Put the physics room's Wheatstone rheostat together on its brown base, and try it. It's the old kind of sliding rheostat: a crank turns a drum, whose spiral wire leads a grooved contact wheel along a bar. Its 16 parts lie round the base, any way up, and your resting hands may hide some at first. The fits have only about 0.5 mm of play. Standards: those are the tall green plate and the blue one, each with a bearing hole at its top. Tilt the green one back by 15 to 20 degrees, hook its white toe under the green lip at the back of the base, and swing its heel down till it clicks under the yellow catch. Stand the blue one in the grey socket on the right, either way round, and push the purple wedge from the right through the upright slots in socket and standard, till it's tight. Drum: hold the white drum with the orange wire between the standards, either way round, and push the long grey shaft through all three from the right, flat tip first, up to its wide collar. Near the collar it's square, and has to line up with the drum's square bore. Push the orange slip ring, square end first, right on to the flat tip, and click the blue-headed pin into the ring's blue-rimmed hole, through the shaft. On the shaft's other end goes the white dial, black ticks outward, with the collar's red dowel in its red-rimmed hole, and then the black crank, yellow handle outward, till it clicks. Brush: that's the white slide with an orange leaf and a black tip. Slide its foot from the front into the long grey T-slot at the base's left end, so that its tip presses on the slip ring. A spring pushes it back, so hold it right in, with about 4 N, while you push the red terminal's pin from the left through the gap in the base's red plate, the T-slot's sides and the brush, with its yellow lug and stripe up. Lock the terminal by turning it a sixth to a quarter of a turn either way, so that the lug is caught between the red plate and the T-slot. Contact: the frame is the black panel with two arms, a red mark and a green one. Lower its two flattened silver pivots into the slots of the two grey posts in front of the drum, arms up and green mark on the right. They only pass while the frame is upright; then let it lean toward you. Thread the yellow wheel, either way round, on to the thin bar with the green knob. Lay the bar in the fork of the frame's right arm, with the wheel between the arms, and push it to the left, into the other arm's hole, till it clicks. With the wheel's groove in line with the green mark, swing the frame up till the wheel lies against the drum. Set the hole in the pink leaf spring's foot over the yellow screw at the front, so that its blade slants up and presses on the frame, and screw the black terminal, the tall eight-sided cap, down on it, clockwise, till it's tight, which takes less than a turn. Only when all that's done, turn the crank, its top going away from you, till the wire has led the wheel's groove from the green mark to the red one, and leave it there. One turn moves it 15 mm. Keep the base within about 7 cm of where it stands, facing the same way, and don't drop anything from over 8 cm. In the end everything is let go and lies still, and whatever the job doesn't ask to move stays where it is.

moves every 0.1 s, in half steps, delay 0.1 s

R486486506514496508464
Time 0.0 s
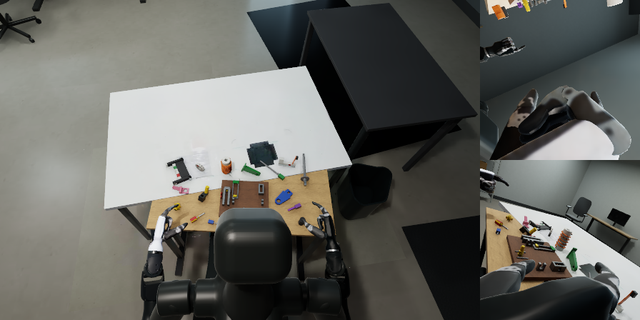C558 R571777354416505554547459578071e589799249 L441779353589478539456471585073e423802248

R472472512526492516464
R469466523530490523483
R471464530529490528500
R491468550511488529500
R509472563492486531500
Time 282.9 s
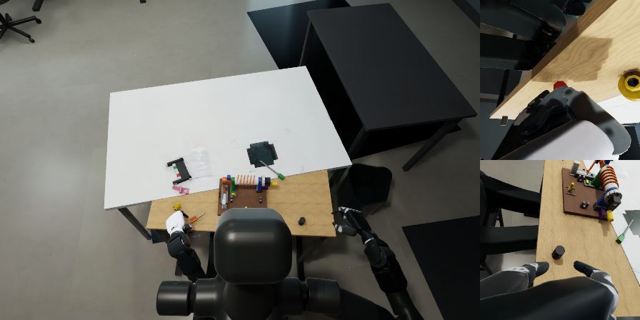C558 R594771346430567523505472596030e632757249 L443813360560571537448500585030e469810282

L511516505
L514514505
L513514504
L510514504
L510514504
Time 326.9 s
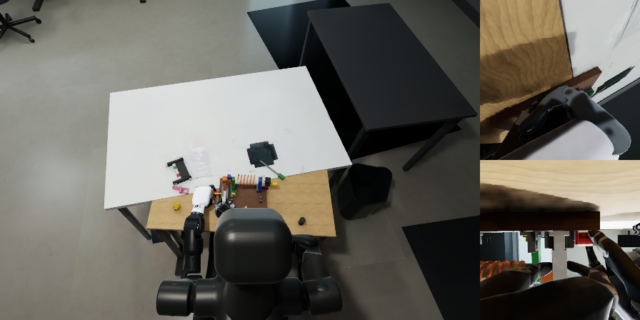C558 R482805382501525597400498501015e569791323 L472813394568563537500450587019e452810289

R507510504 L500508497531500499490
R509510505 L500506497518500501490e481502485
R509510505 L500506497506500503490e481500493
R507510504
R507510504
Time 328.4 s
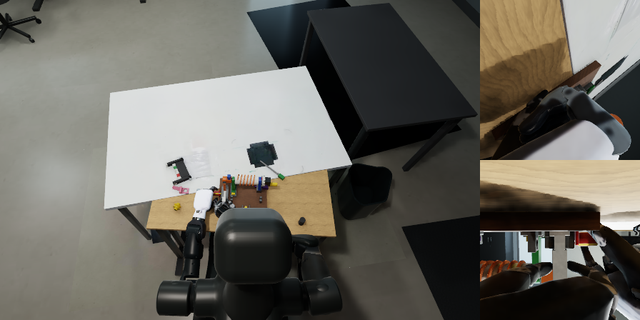C558 R483807383503526597400500503028e569791323 L473814393569561539500446584035e450810288

R499494499500500503505 L496488504462500502500
R496492496 L494486506463498501500
R497492497 L496484507462498500500
R499494499 L496480510463498501500
R499496499 L497478511463498501500
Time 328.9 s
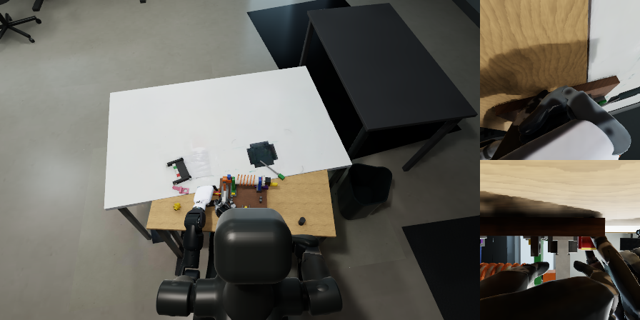C558 R483807383503526597400500503029e569791323 L474816392568572516502476597035e450808297

L496478513465498502500
L496476516466498501500e520466577
L495480517480498500500e520476552
L502480516
L507488507
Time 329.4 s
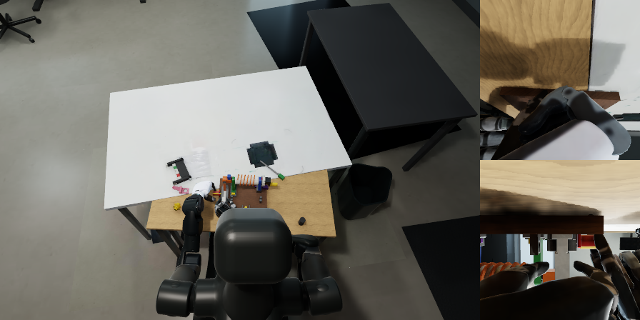C558 R483806383503526597400500503029e569791323 L472814393566575498500503600035e451803310

L500496503
hold
hold
L500498500500500500462
L500498500500500500462
L500500500500500500485
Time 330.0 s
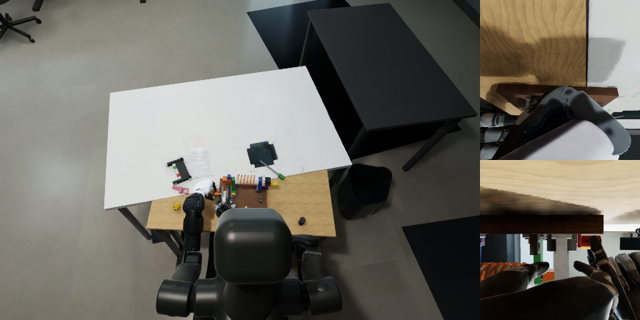C558 R483806383503526597400500503030e569791323 L472813393566575497501503600020e451802311

L500500500500500500486
L500500500500500500486
L500500500500500500486
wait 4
L500500500513500498490
L500500500527500498490
L500502500534500496490
L498506496532500498490
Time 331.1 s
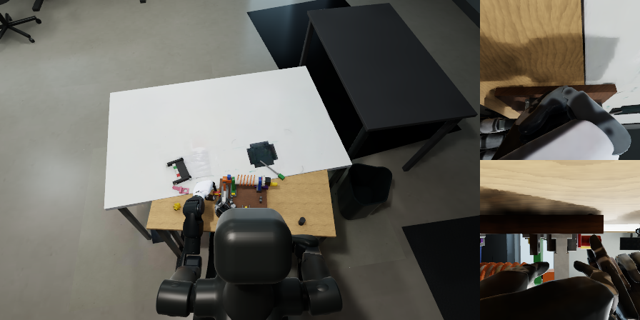C558 R483806383503526597400500503030e569791323 L472813394567575505502493600019e451804307

L498506496532498498490e513522443
L498506496532498498490e513520446
L500506497531498496490
L500506497531498496490
L498506496531498496490
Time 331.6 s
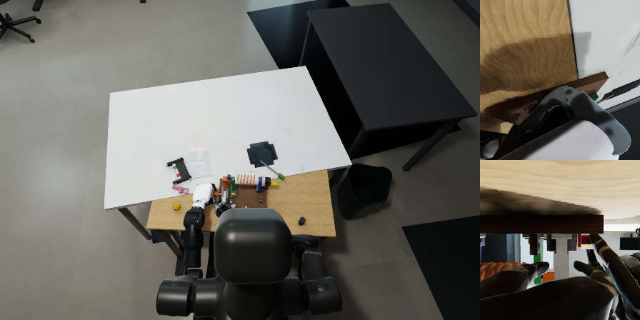C558 R483806383503526597400500503030e569791323 L472813394567569527502462592019e453809294

L500506497531500496490
L500506497530500498490
L499506499530500498490
L497506497518498498490
L497504497506498500490e488502492
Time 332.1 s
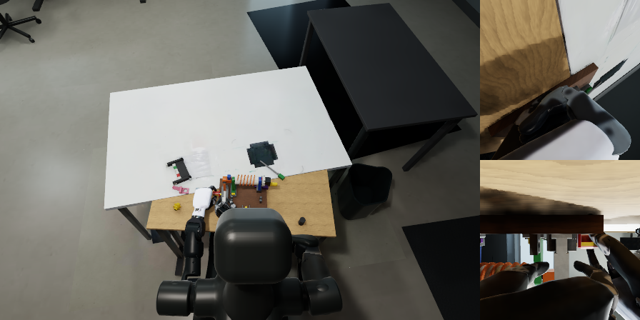C558 R483806383503526597400500503030e569791323 L472813394569559542500442581019e452810287

Le487500496
hold
hold
hold
hold
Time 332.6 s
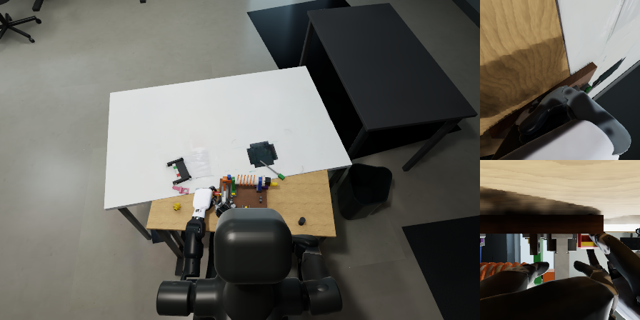C558 R483806383503526597400500503030e569791322 L472813394568559543500441580019e451810286

R505494480 L503500500501500499525
R509488459499500501500 L503500500500500500525
R531484453489502512500 L487488490500502503516
R556486459482504522500 L470478482502502504505
R549494478485504516500 L471482484
R559496484483508517500 L465490497502504518500e445494503
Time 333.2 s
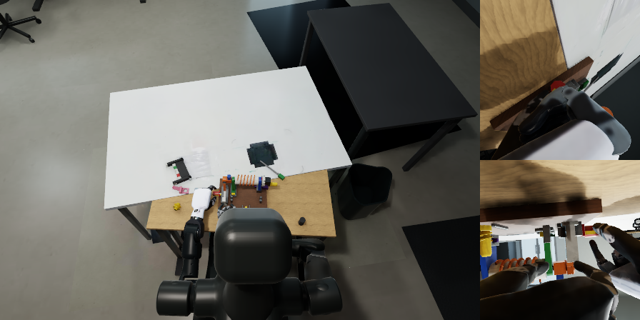C558 R488802374500532595401490504030e575793318 L471810393569558544501439579033e449810286

R568490484479512525500 L463488509502508532500e426488520
R549490486485508519500e534518452 L468488511503506525500
R555496489483508517500e535518445 L454482525505508527535
R565494481477510525500 L446486534505512532535
R548494482485508519500 L457488528505508527520
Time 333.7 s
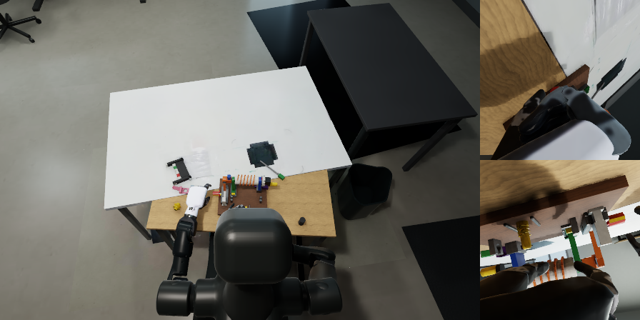C558 R500799372500546589404474513030e584795310 L464808394560569540517439578055e436808289

R553494485486508517500 L450486532506508528505e423466537
R562490484479510525500e535512440 L447486535506512534500e408454545
R549488489486508517500e523514444 L455488529505508527500
R552494483483508517500 L451484534505506527500
R560496477477508525500 L457488536504512534500
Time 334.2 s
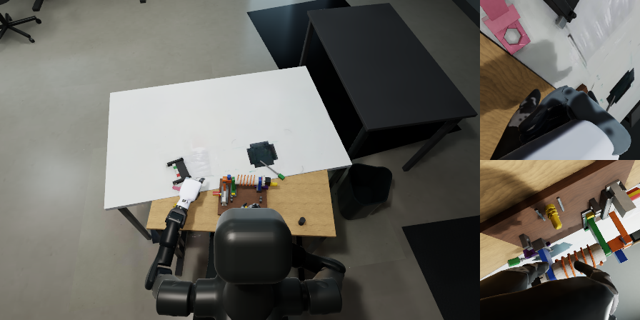C558 R512795369497557582412460524030e592797299 L454807400547580538537443574065e420800297

R548492485485508516500e521506451 L471490528503510525500e444456535
R553490487486510514500e518506446 L465484533505508527500e440448540
R559490479478510523500 L463490536504512534500
R545490482485506519500 L465488531503506525500
R552488486486508517500e520498456 L467482535505506527500
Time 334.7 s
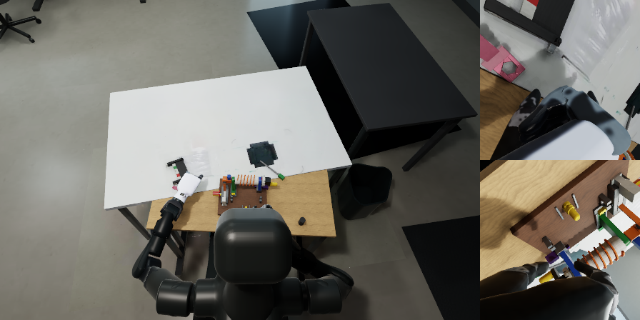C558 R524792365490568573422449537030e597797289 L449807406532588535555452569065e410791305

R562488482478510523500e520498447 L467488538505512532500e457438545
R548490485485510516500 L477490527503510525500e460442536
R549492483486510514500 L463482533505508527500
R559490482479510522500 L460484539505510532500
R549488486485508516500e513496460 L471490530503506525500
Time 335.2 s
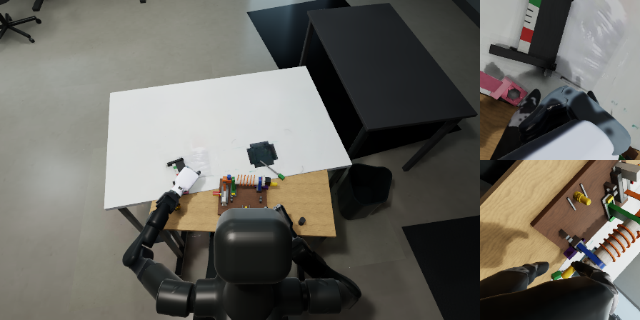C558 R536788361480577561437442552030e602796280 L443807413513593535572467561065e403780314

R555488489486510514500e509498456 L471488530505508524500e478446534
R559488482479510525500 L465498531505512532500e478438537
R545492485485508516500 L464496526503506525500
R555488486486510514500e512492464 L460488531506506525500
R560484483481510523500e510492457 L461500529506512534500
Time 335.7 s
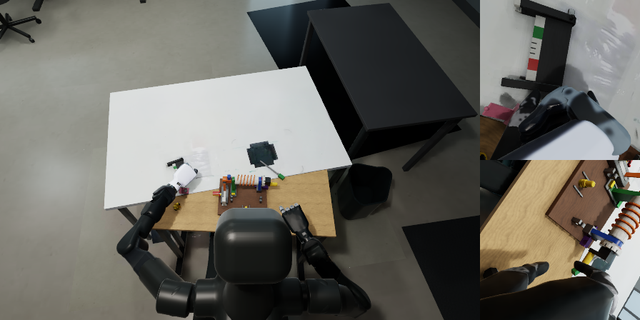C558 R547785359473580553448441562030e607793274 L437808418499593537580479556065e400771320

R548488488488510516500 L472506520503508525500e495460526
R549490486486510514500 L475502520502506521500e495460526
R560486483478510523500 L468500525505510527500
R555488489488510513500e501498473 L472494523505506518500
R558488489488510510500e494502472 L488492513502502507500
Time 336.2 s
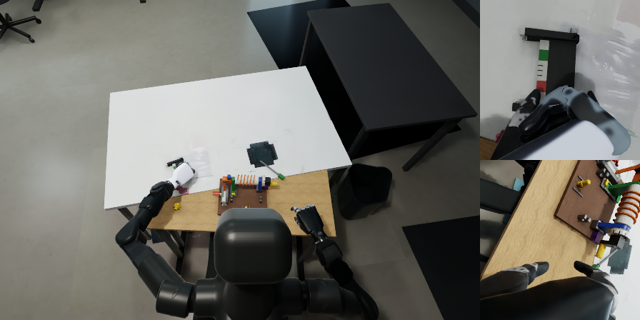C558 R559782355461581544464443574030e611790267 L431811422483590540587496548065e400764325

R558486483481512526500 L499492504
R548490490486510517500 L500496503e496482507
R558488492486512514500 Le495480509
R565484484481512523500e508490483 L496494504
R558488492485510513500e494504489 L496492504
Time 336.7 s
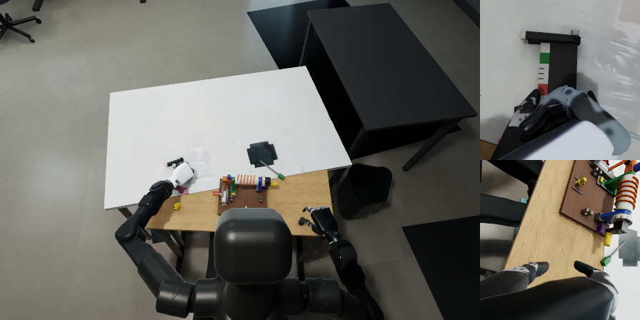C558 R570778352449579535479449584030e613787262 L431811422481590539588498547065e400762327

R558488492485512516500
R553484487484510523500
R554488493488512516500
R548492493488508513500e507492496 Le497484506
R539492491486506514500e503496500 Le496484507
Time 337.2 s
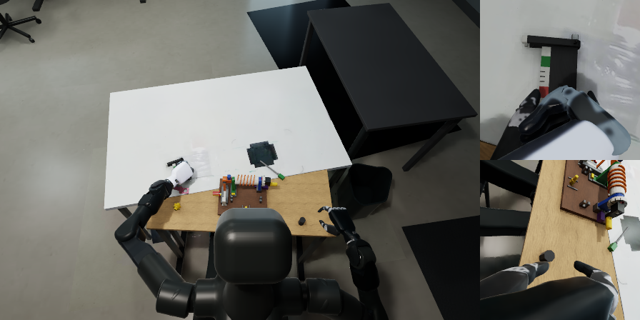C558 R582775349440575529492458591030e615785259 L430810423481590540588497548065e400761327

R541488495490508513500
R532490495492506512500 L500494503
R523494497493504507500
R520496497494504506500
R517496497493502507500e503498503
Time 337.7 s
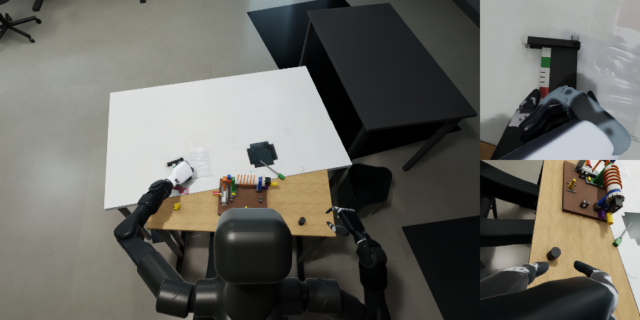C558 R589773348434571526500465594030e617783259 L430810423481590540588498547065e399759328

R518496495493504507500
R517494497495504509500
R516492498495502509500
R516494498494502506500
R510496498 Le499488504
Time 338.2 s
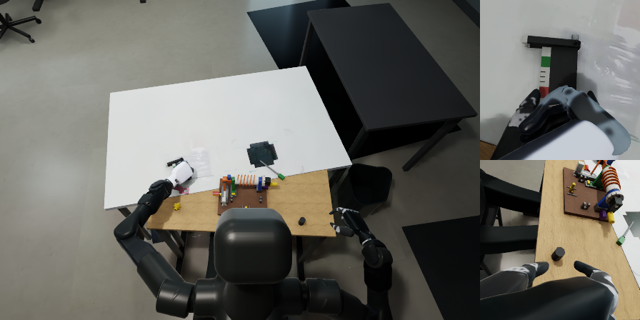C558 R592772346430568523504471596030e618782259 L430810423481590540588498547065e399759328

R503498500e507490493 Le499488504
hold
hold
hold
hold
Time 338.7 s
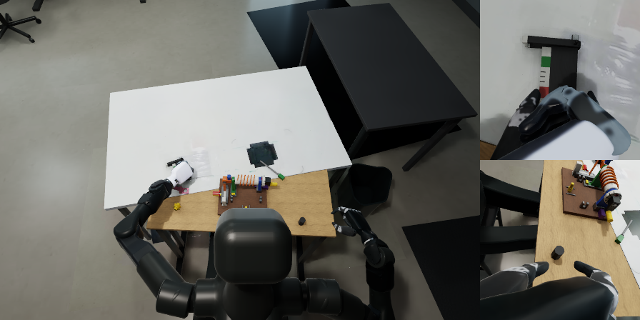C558 R593771346430568524505471596030e619781259 L430810423481590540588498548065e399758328

hold
hold
hold
hold
L492512509502504507500
L483518515502508513500
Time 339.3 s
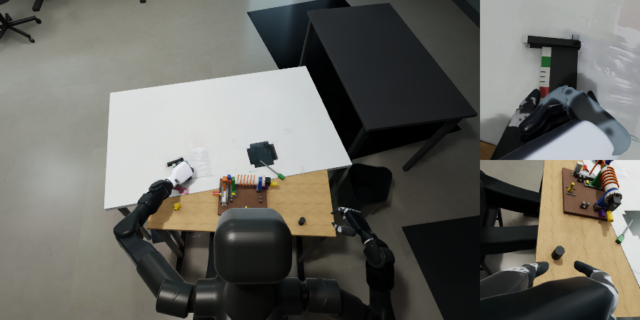C558 R593771346430567524504471596030e619781258 L430810423481589540588498547065e399758329

L481520517502508516500
L493518516500506508500
L502518513
L502518507
L502518504500502503500
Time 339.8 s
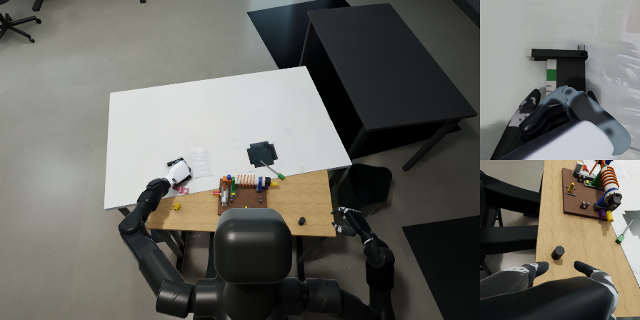C558 R593771346430567524505471596030e619781258 L425813427476587543590503544065e403758332

L500518506
L500520506
L502518507
L503512503
L504506501
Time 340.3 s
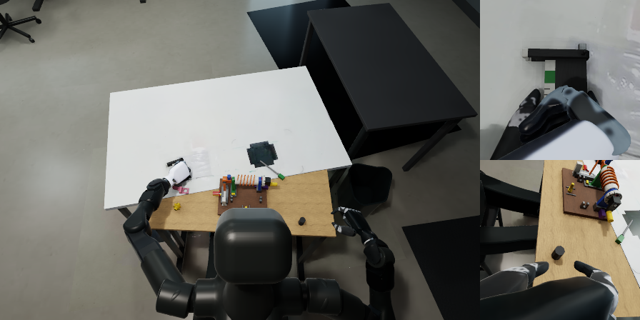C558 R593771346430567524505471596030e619781258 L424816428476587543590504543065e406760333

L503502500
hold
hold
hold
hold
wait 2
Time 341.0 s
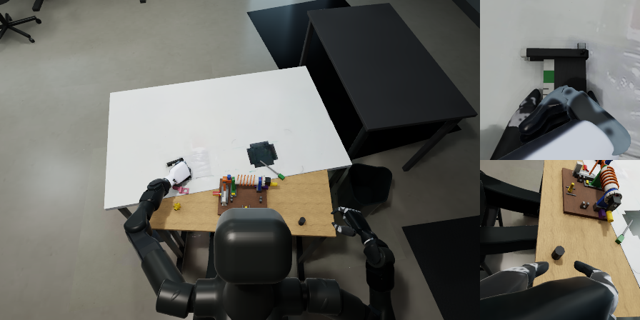C558 R593771346430567524505471596030e619781258 L425817428475587543590504543065e406760333

hold
L501500501500500500460
L500500500500500500460
L500500500499500501460
L500500500499500501460
L500500500500500500460
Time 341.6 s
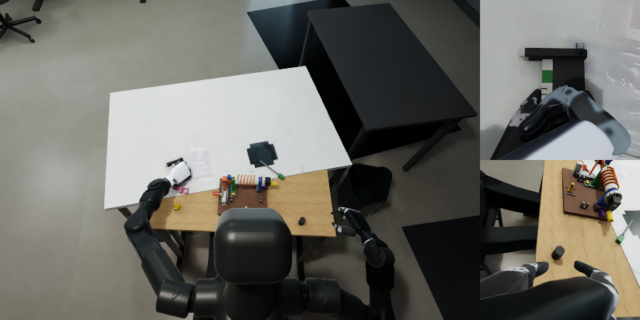C558 R593771346430567524505471596030e619781258 L425817428475587543590504543059e406760333

L500482500
L501466499
L503452500
L492442503
L492460503
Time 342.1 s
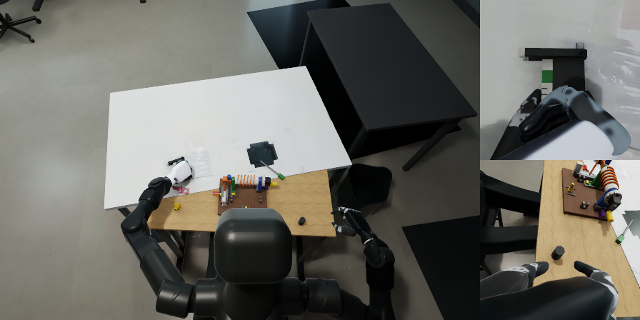C558 R593771346430567524505471596030e619781258 L427812427476587543591505542059e404758333

L494478503
L496494502
hold
hold
L511478477500500500490
L519460454500502503490
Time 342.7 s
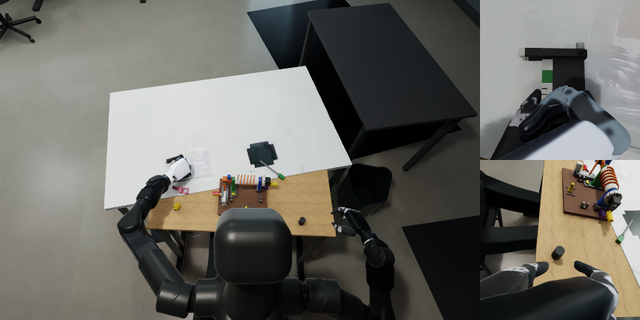C558 R593771346430567524505471596030e619781258 L427808427475587543590505543059e400755331

L524468434503502500490
L517490427503496497490
L514510425500494497490
L524518423497502497490
L529516426497508497490
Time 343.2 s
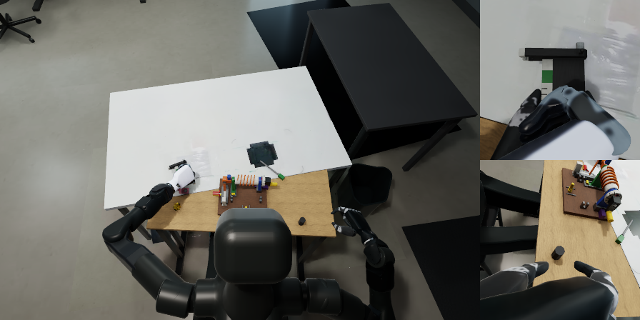C558 R593771346430567524505471596030e619781258 L434803414476586544590504543059e392753323

L528514433499510499490
L530514434499512501490
L534516433497516503490
L534514436497516503490
L531516436497516503490
